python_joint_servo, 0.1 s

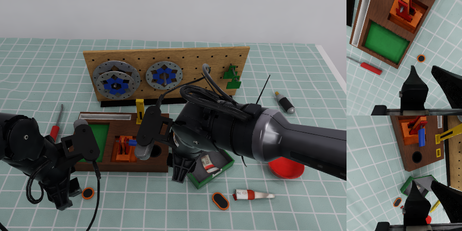R joints 51 106 -78 -17 49 -15, 305 2 95, 34 9 -94, 91 -27 30, 43. L joints -17 80 -42 -6 44 53, 245 227 68, 15 -10 -98, -88 -47 -8, 44. Camera 34 32 551, 63 -2 -78, 0 -100 3
right.servo_j([0.898, 1.848, -1.365, -0.292, 0.856, -0.269])
right.gripper.move(0.043)
left.servo_j([-0.298, 1.397, -0.728, -0.103, 0.769, 0.919])
left.gripper.move(0.044)

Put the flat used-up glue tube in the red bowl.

right.servo_j([0.836, 1.818, -1.333, -0.189, 0.834, -0.165])
left.servo_j([-0.361, 1.490, -0.770, -0.044, 0.800, 1.020])
